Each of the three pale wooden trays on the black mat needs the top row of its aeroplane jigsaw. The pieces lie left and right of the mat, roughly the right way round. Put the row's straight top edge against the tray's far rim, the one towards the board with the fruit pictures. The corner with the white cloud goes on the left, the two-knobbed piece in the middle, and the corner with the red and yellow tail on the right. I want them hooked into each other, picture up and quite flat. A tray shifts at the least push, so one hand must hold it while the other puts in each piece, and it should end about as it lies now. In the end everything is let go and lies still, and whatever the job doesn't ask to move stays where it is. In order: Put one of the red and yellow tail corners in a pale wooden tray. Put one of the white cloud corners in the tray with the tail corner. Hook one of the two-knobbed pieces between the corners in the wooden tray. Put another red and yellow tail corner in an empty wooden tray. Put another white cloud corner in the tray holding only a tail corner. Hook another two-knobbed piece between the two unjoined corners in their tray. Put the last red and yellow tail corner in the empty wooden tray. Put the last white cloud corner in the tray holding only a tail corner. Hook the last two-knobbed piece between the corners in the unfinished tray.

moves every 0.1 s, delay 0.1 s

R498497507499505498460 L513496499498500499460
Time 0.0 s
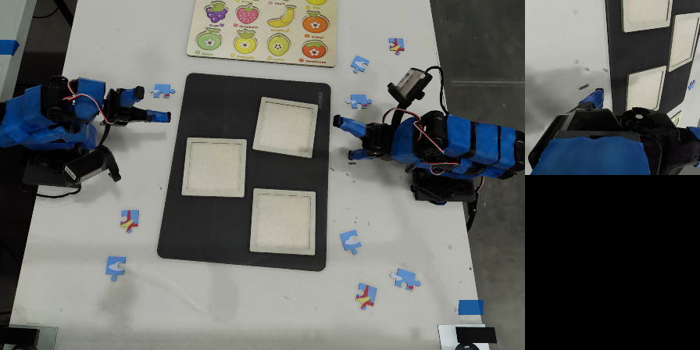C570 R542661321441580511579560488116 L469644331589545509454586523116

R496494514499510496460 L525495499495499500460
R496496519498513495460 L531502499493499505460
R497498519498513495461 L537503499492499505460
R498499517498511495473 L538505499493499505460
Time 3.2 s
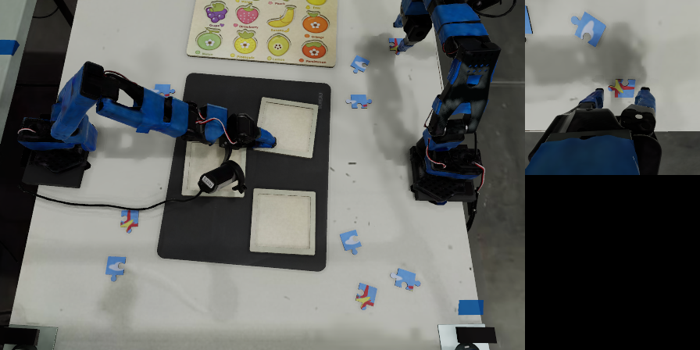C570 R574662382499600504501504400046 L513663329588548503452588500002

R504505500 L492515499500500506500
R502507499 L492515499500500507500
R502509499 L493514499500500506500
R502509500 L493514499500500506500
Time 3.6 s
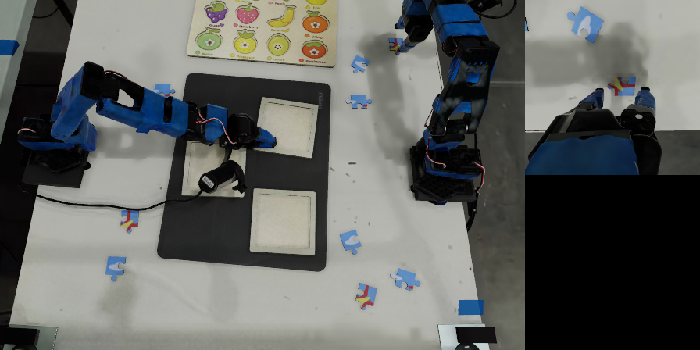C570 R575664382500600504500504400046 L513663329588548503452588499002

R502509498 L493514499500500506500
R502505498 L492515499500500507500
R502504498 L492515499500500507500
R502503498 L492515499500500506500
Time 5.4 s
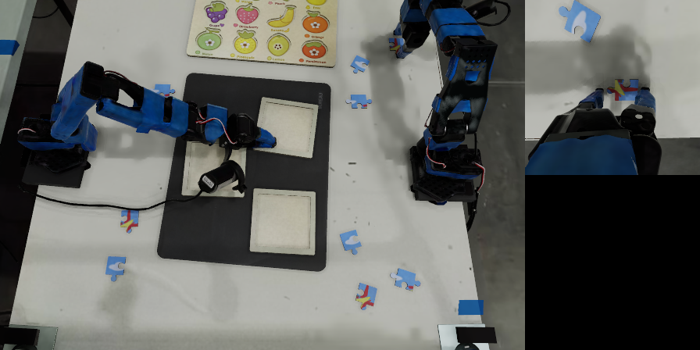C570 R576668383500600503498503400046 L513663329588548503452588499002

R497504499 L493514499500500506500
R497503499 L493515499500500507500
R496503500 L492515499500500507500
R496504499 L492515499500500507500
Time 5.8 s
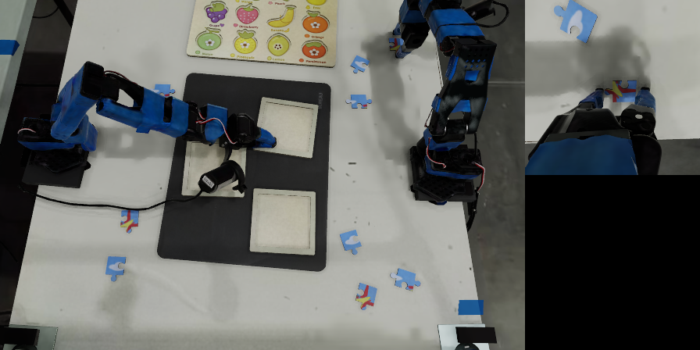C570 R576669383500600503498503400046 L513663330588548503452588499002

R496503499 L493514499500500506500
R497501499 L493514499500500506500
R497501499 L492515499500500507500
R496501499 L492515499500500507500
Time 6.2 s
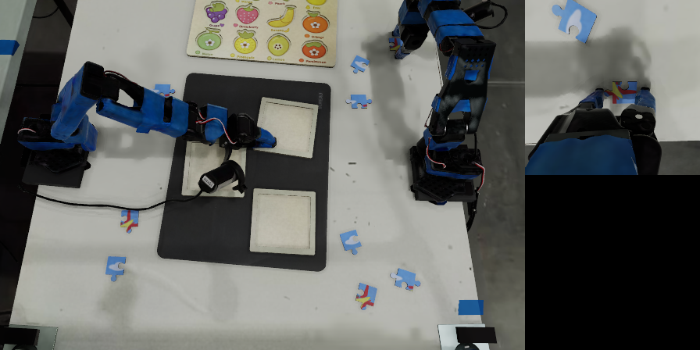C570 R576670383500600503498503400046 L513663330588548503452588499002

R496500499 L493514499500500506500
R498500499 L492515499500500506500
L492515499500500507500
L493514499500500506500
L493514499500500506500
L493515499500500506500
L493515499500500506500
L492515499500500507500
R499501501501500500484 L492515499500500507500
R498500501502500500484 L493514499500500506500
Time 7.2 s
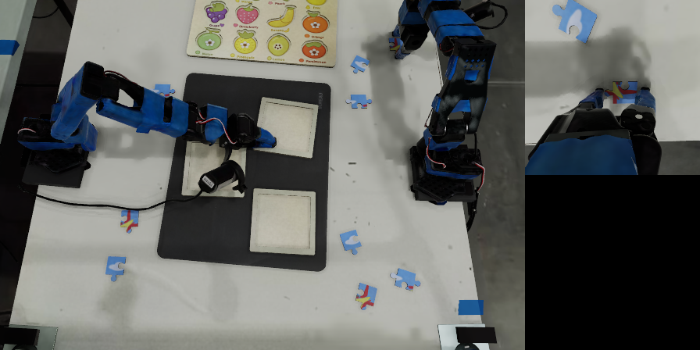C570 R576670383500600503498503400041 L513663330588548503452588499002

R498500500501499500490 L493514499500500506500
R499501500501499500494 L492515499500500507500
R499497500500500500494 L492515499500500506500
R499492500500500500494 L493514499500500506500
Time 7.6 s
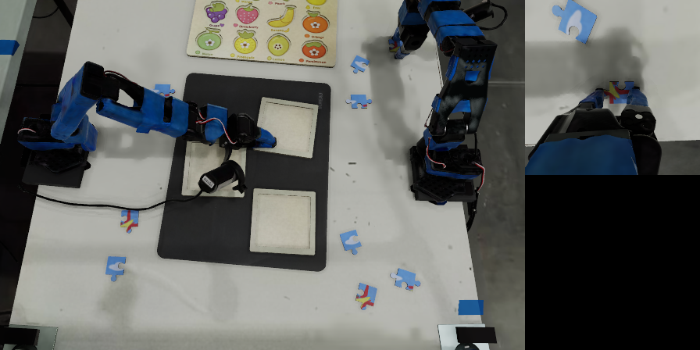C570 R576670383500600504498504400036 L513663330588548503452588499002

R500490502500500500504 L492515499500500507500
R500489502 L492515499500500507500
R489483501 L493514499500500506500
R477478499502502500500 L493514499500500506500
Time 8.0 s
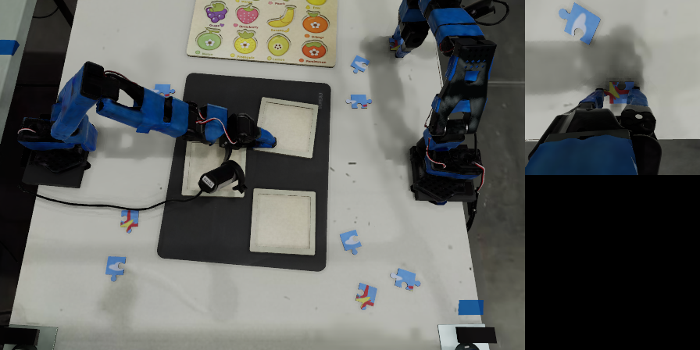C570 R574668382500600501498501400036 L513663330588548503452588499002

R470482495503502501500 L492515499500500507500
R468489490 L492514499500500506500
R468493487500502500500 L492515499500500506500
R481495493 L492515499500500507500
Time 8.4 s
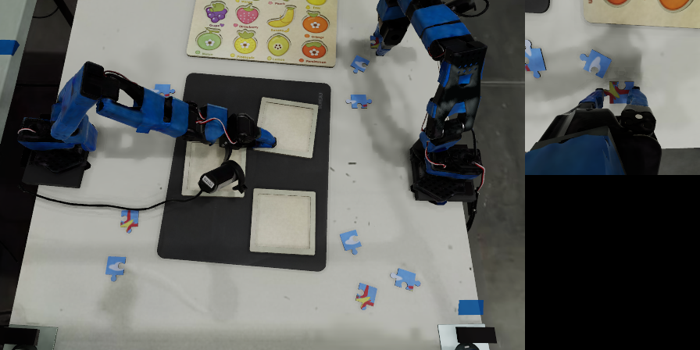C570 R562663379500600501496501400036 L513663330588548503452588499002

R482495492502501501500 L493515499500500507500
R475495487502503501500 L493514499500500506500
R468495485 L492514499500500506500
R481496493 L493515499500500506500
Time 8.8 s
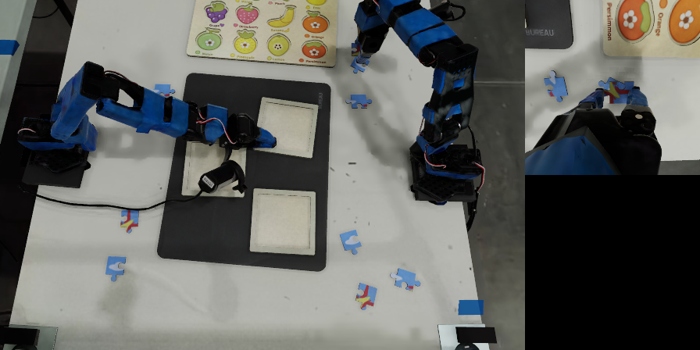C570 R550662373500600500494500400036 L513663330588548503452588499002

R482496490502502501500 L493514499500500506500
R477496483502504501500 L492515499500500507500
R472496479502501501500 L492515499500500507500
R484497489 L493514499500500506500
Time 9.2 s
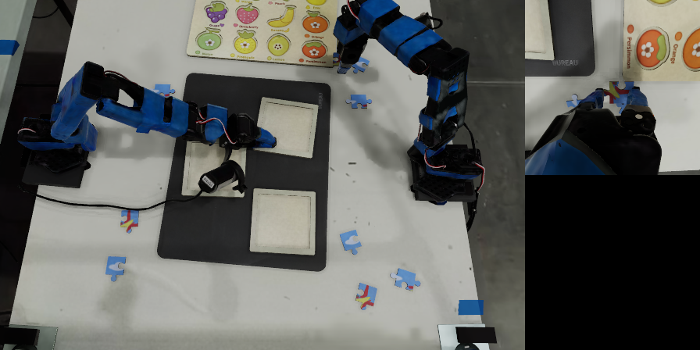C570 R543661367500600500491500400036 L513663330588548503452588499002

R485497486502502501500 L493514499500500506500
R481498479501504501500 L493515499500500506500
R476498474 L493514499500500506500
R486497486 L492515499500500507500
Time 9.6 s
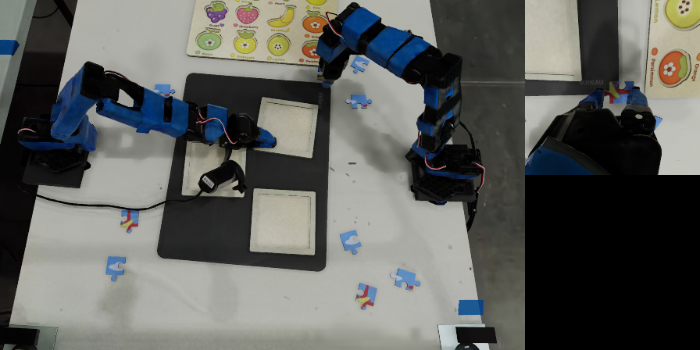C570 R535662359501600500489500401036 L513663330588548503452588499002

R487498484502502502500 L492514499500500506500
R484499476501504502500 L492515499500500506500
R483499472 L493514499500500506500
R489498483 L493515499500500507500
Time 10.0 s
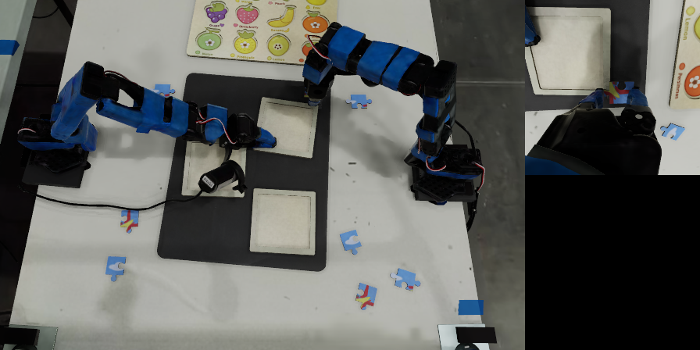C570 R528662348501600500487500401036 L513663330588548503452588499002

R492500487501502502500 L492515499500500506500
R492501487501503502500 L492515499500500506500
R493501487 L493515499500500507500
R494501490 L493514499500500506500
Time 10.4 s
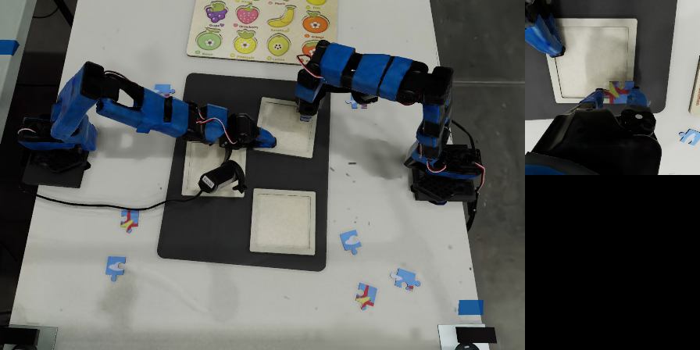C570 R526663343501600500485500401036 L513663330588548503452588499002

R496500493 L492515499500500507500
R498502497 L492515499500500507500
R498504500501501501500 L492515499500500506500
R499504500 L492515499500500506500
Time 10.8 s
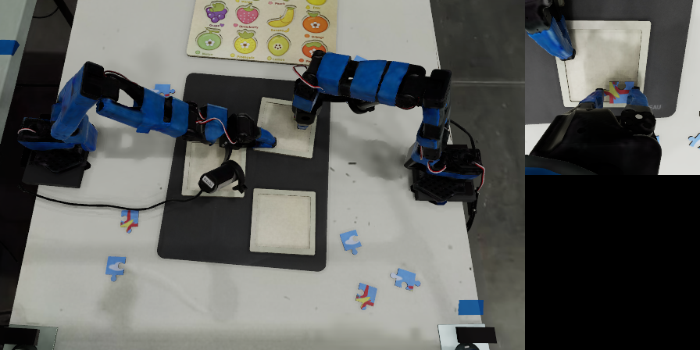C570 R525665340501600500485501401036 L513663330588548503452588499002

R499504500500501501500 L493515499500500507500
R500503501 L492514499500500507500
R499502501 L492515499500500506500
R499502501 L493514499500500506500
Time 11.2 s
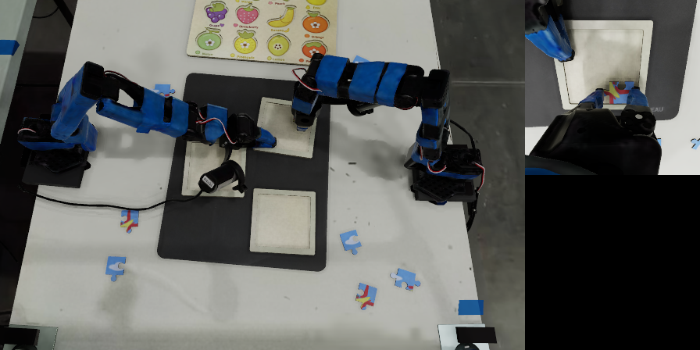C570 R524666340501600500485501401036 L513663330588548503452588499002

L492514499500500507500
L492514499500500506500
L492515499500500506500
R499499501 L493514499500500506500
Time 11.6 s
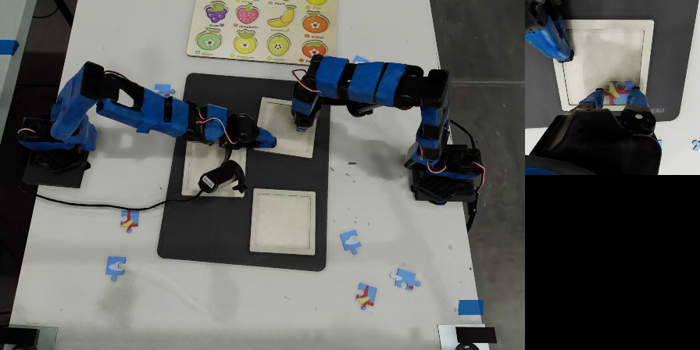C570 R524667340501600500485501401036 L513663330588548503452588499002

R499499501 L492515499500500507500
L493514499500500506500
L492515499500500506500
L492515499500500507500
R499500501500501500514 L492514499500500507500
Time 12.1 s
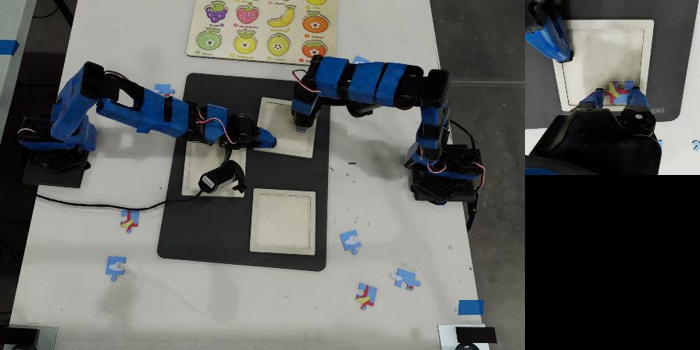C570 R525667340501600500485501401036 L513663330588548503452588499002

R499500501500501500507 L492515499500500507500
L492515499500500506500
L493514499500500506500
L492515499500500506500
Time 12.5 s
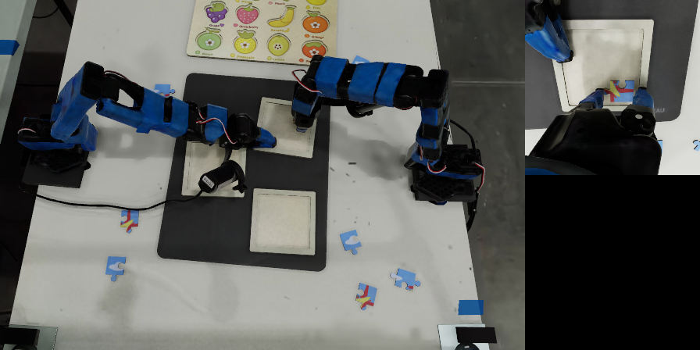C570 R525667340501600500484501401043 L513663330588548503452588499002

L492515499500500507500
L493515499500500507500
R495499505500501500519 L492515499500500506500
R491497510500501500519 L492515499500500507500
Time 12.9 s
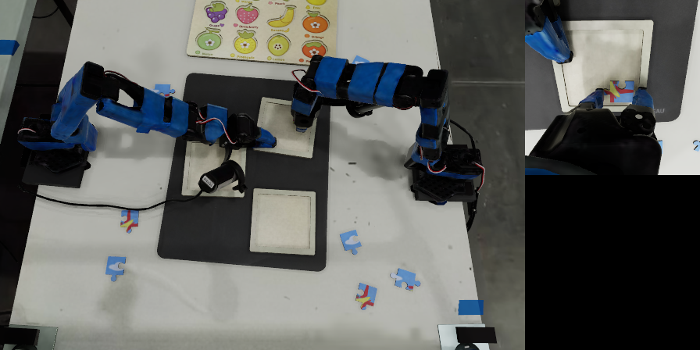C570 R523667340500600501484501401049 L513663330588548503452588499002

R494503508500501500512 L492514499500500507500
R499511505 L492515499500500506500
R502506505 L493514499500500506500
R501499506501500501500 L493515499500500507500
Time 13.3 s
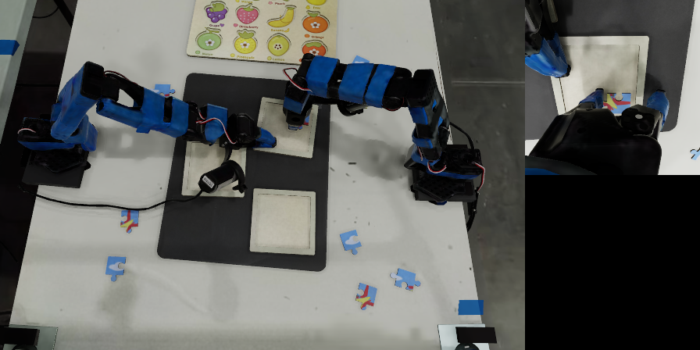C570 R521668341500600501484501401061 L513663330588548503452588499002

R508500508 L492515499500500507500
R513500510 L492515499500500507500
R514501510 L492515499500500506500
R511501508 L492515499500500506500
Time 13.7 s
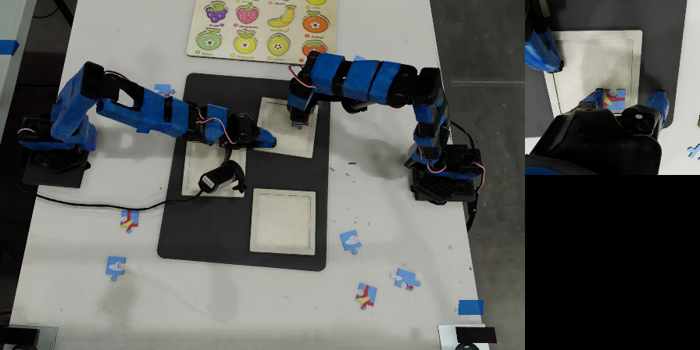C570 R523668343499600501484501401061 L513663330588548503452588499002

R508502508499501499500 L493514499500500506500
R505503507499501498500 L492514499500500507500
R503502505 L492514499500500506500
R503502505 L492515499500500506500
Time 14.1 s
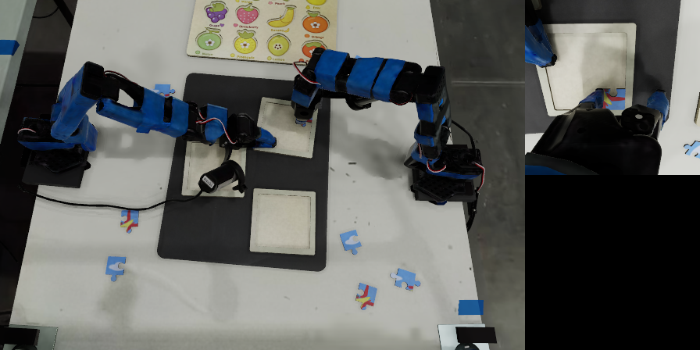C570 R524668344499600501484501401061 L513663330588548503452588499002

R501498499 L493514499500500506500
R497494494500501501500 L492514499500500507500
R497487495 L492515499500500507500
R499482497 L492515499500500506500
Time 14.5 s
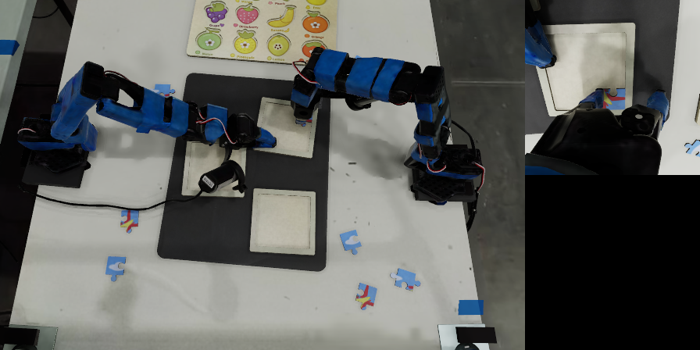C570 R525667344501600500482501402061 L513663330588548503452588499002

R498487498 L493514499500500506500
R499495498 L493515499500500507500
R500498498 L492515499500500507500
R500498498 L492514499500500506500
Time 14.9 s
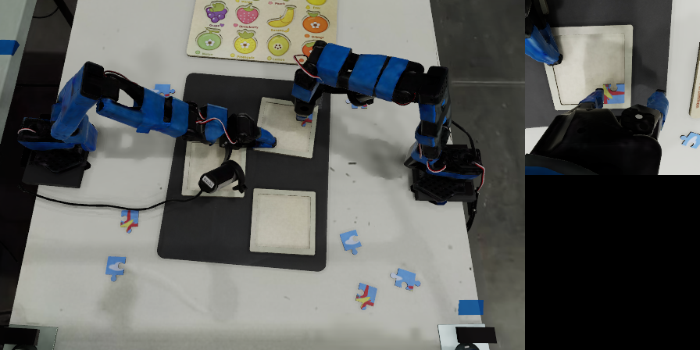C570 R524664344499600501482501402061 L513663330588548503452588499002

R499498498 L493514499500500506500
R500499498 L493514499500500506500
L492515499500500507500
L492514499500500506500
L492515499500500506500
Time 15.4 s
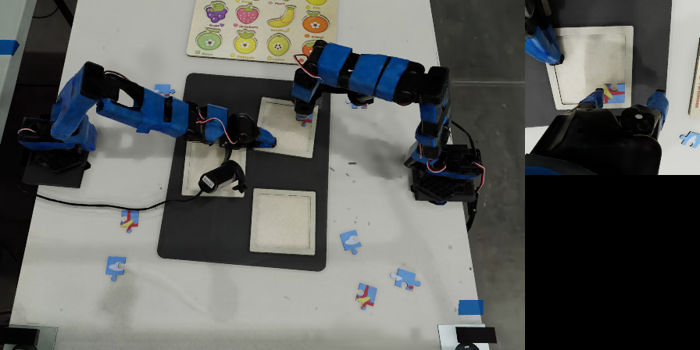C570 R524663344499600501482501402061 L513663330588548503452588499002

L493515499500500507500
L493514499500500506500
R506494510500502500485 L492515499500500506500
R512487521500505500485 L492514499500500506500
R519490529500508500490 L492514499500500507500
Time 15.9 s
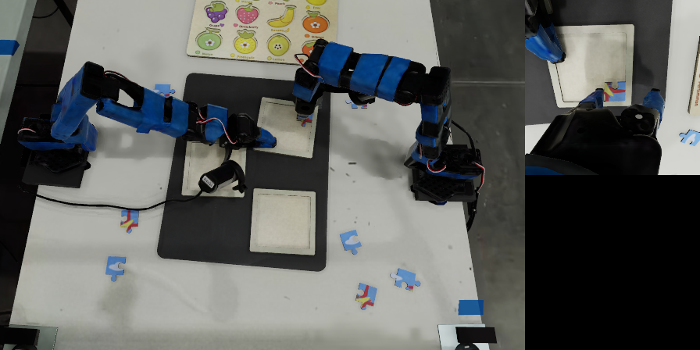C570 R525662345500600501482501402052 L513663330588548503452588499002

R523495534500511501500 L493514499500500506500
R523498528500510500500 L493515499500500506500
R524499527500510500500 L492515499500500507500
R527500528500510500500 L492515499500500507500
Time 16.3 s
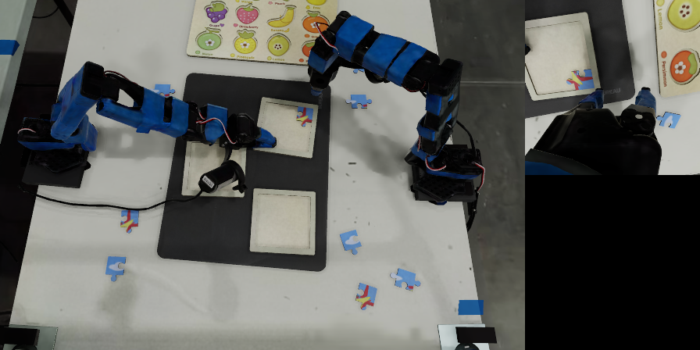C570 R532659356498600502471502404047 L513663330588548503452588499002

R526501526500510500500 L492515499500500506500
R528502524500510500500 L493514499500500506500
R530503523501510500500 L492514498500500507500
R529504519500509500500 L492514499500500506500
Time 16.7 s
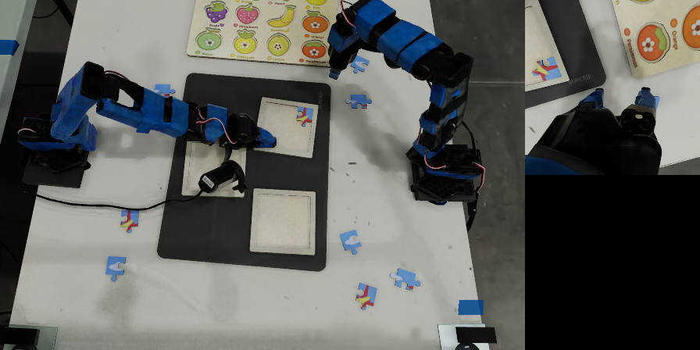C570 R542659365499600502460501408047 L513663330588548503452588499002

R519503512500506500500 L493514499500500506500
R516505510500505500500 L493514499500500506500
R517507509500505500500 L492514499500500506500
R517507509500506500500 L492515499500500507500
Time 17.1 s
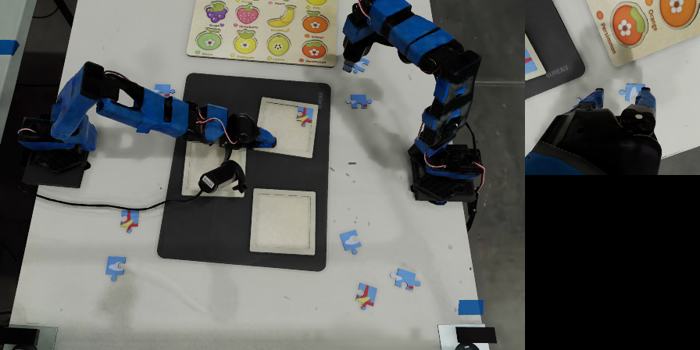C570 R549661369499600502454501411047 L513663330588548503452588499002

R514507507499504500500 L493515499500500507500
R513506506499504500500 L492515499500500506500
R510504505500503500500 L492515499500500507500
R507506503 L493514499500500506500
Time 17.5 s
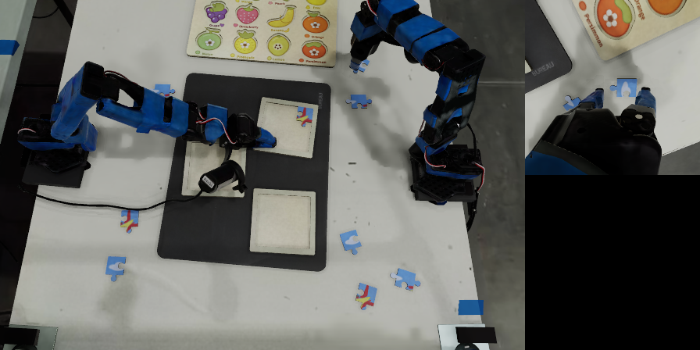C570 R552662371499600503451502413047 L513663330588548503452588499002

R506508503 L492515499500500506500
R506509502 L492515499500500507500
R506510502 L493514499500500506500
R506507502 L493514499500500506500
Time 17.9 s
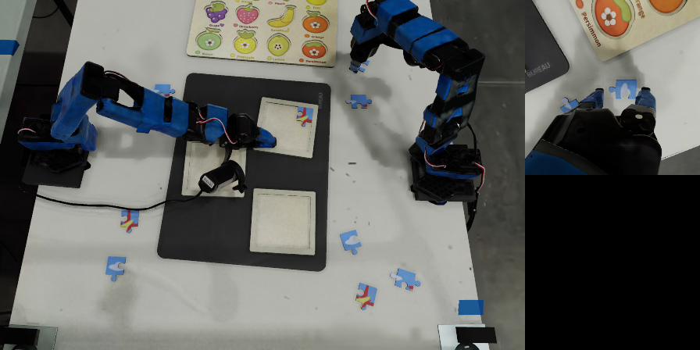C570 R552664371499600503451502413047 L513663330588548503452588499002

R506504502 L492515499500500507500
R506503503 L492515499500500507500
R506502503 L493514499500500506500
R506503502 L492515499500500506500
R506503502 L492514499500500506500
